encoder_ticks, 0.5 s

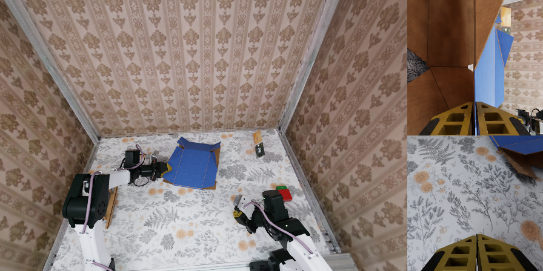R joints 10 40 21 -30 -36 -34, 185 -177 118, 42 66 -62, 84 -54 0, 0. L joints -7 119 67 7 63 -40, 429 107 96, 21 -92 -33, -6 -35 94, 3. Camera -89 -35 896, 67 -4 -74, -7 -100 -1
2166,2502,2284,1708,1644,1663,0,1971,3403,2806,2124,2762,1598,3

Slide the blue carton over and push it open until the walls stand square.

2166,2502,2284,1708,1644,1663,0,1992,3238,2603,2050,2821,1729,0
